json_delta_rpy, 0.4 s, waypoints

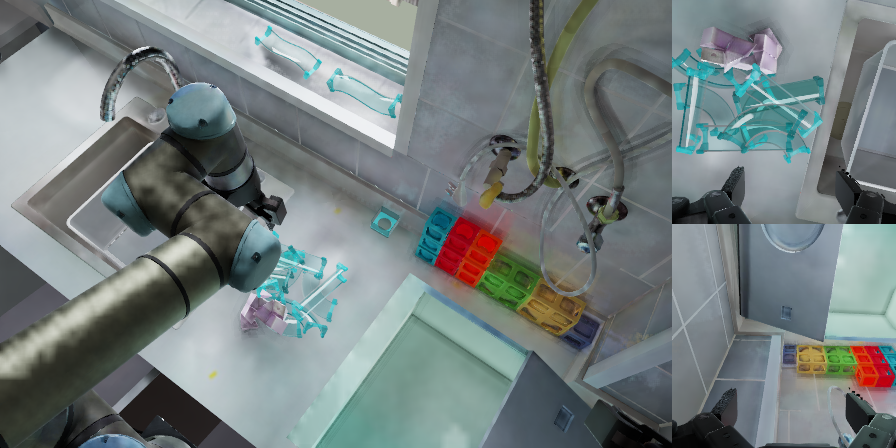R 377 -285 628, 48 -3 -87, 1 100 -3, 88. L 439 317 388, 10 0 -99, -19 98 -2, 75. Camera 166 -47 1156, 39 27 -88, 56 -83 0

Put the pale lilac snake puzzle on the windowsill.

{"left": {"position": {"x": -128.9, "y": -61.0, "z": -102.8}, "rotation": {"roll": -0.1, "pitch": 5.6, "yaw": -29.2}}}
